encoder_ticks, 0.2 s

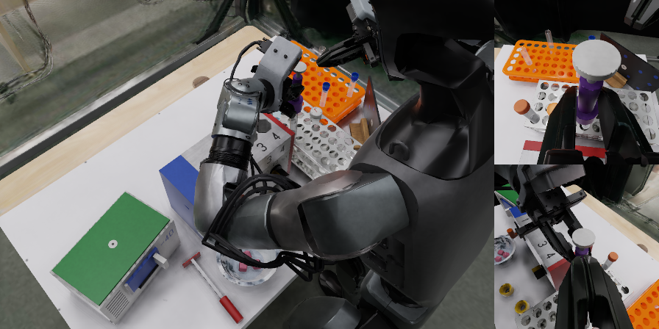R joints -4 -62 -15 -38 55 35 37, 247 -115 261, 50 76 -42, 83 -56 -1, 0. L joints -57 30 -37 -10 -31 47 -39, 271 -79 207, 7 -87 -49, -100 -9 1, 17. Camera -75 345 773, 41 -36 -84, -66 -75 0
2006,1341,1881,1615,2669,2445,2464,0,1402,2388,1624,1938,1691,2586,1599,17

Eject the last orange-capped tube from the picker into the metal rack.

2006,1341,1881,1615,2669,2445,2463,0,1423,2386,1614,1934,1702,2571,1610,0
